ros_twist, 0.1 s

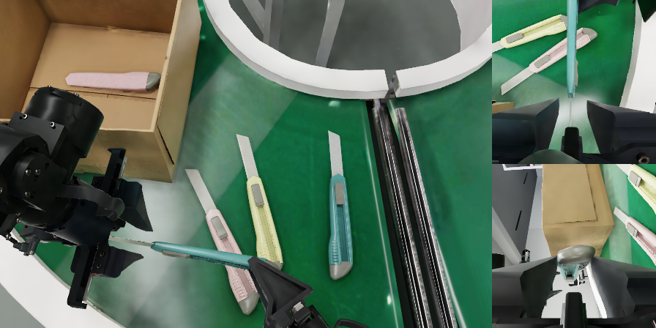R 359 -16 114, 72 69 -7, -9 0 -100, 36. L 367 126 150, -2 -35 -94, -100 2 1, 29. Camera 266 -15 698, 37 5 -93, 13 -99 0

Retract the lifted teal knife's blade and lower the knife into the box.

right_twist: {linear: {x: 0.000, y: 0.000, z: 0.000}, angular: {x: 0.00, y: 0.00, z: 0.00}}
right_gripper: {position: 0.021}
left_twist: {linear: {x: 0.011, y: -0.024, z: -0.045}, angular: {x: 0.02, y: 0.07, z: 0.00}}
left_gripper: {position: 0.030}
